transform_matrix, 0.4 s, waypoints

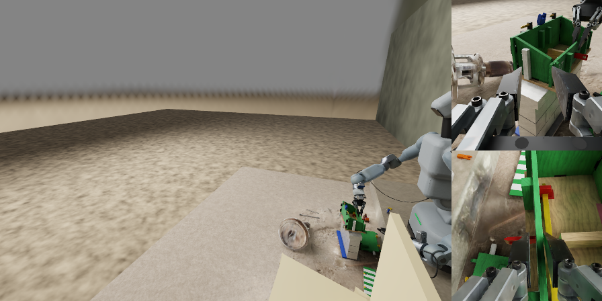R 384 36 268, -12 70 -70, 99 17 -1, 15. L 292 288 343, 71 -69 -15, -70 -71 -4, 29. Camera 602 1836 1219, 44 -86 -28, -89 -45 0
right matrix: -0.113 0.986 -0.125 0.384 0.691 0.168 0.703 0.036 0.714 -0.007 -0.700 0.268; gripper: 0.015
left matrix: 0.079 -0.700 0.710 0.292 -0.134 -0.713 -0.688 0.288 0.988 -0.041 -0.150 0.343; gripper: 0.029

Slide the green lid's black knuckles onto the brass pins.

right matrix: -0.051 0.996 0.076 0.392 0.563 -0.035 0.825 -0.068 0.825 0.085 -0.559 0.327; gripper: 0.016
left matrix: 0.215 -0.447 0.868 0.296 0.145 -0.865 -0.481 0.274 0.966 0.229 -0.122 0.331; gripper: 0.045
